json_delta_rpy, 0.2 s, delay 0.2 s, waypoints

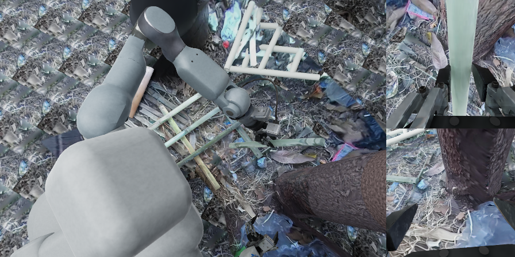R 297 -312 221, 79 24 -56, 28 -96 -3, 101. L 485 -62 305, 34 -62 -71, -82 -56 11, 28. Camera 108 -55 1352, 13 21 -97, 84 -54 0

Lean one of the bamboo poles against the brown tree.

{"left": {"position": {"x": 38.7, "y": -26.0, "z": 28.5}, "rotation": {"roll": -3.7, "pitch": -6.6, "yaw": -5.3}, "grip": 0.00}}
